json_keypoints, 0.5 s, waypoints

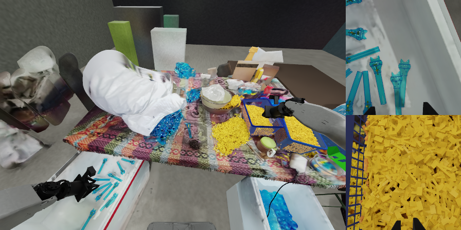R 689 -536 166, 54 -8 -84, -16 -99 -1, 9. L 326 481 1, 35 -31 -88, -66 -75 0, 35. Base. Camera 161 59 715, 69 0 -72, 0 -100 0
{"right": {"points": [624.3, -526.5, 266.3, 691.2, -521.3, 165.7, 686.5, -549.8, 165.3]}, "left": {"points": [283.7, 518.6, 106.8, 307.9, 460.7, 0.9, 344.1, 501.7, 0.9]}, "base": [0.0, 0.0, 0.000]}

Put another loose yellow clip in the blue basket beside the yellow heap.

{"right": {"points": [658.1, -537.6, 212.4, 721.3, -538.1, 109.9, 717.9, -557.8, 109.9]}, "left": {"points": [283.7, 518.6, 106.7, 307.6, 460.4, 0.8, 344.3, 502.0, 0.8]}}
